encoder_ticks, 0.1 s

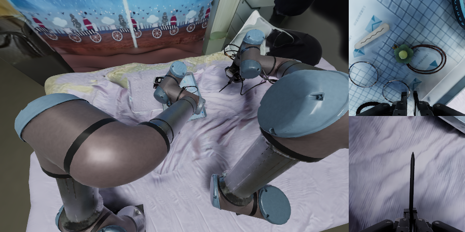R joints 66 -66 99 -127 -94 38, 614 -424 120, 4 -9 -99, 88 48 -1, 6. L joints 48 -53 91 -132 -72 -75, 654 -12 55, 27 20 -94, -57 82 1, 11. Camera 163 37 785, 40 -9 -91, -21 -98 0
2804,1295,3173,605,982,2485,6,2597,1448,3083,548,1234,1190,11

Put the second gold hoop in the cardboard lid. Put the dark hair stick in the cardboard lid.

2892,1300,3125,667,996,2359,0,2598,1438,3079,559,1231,1190,16
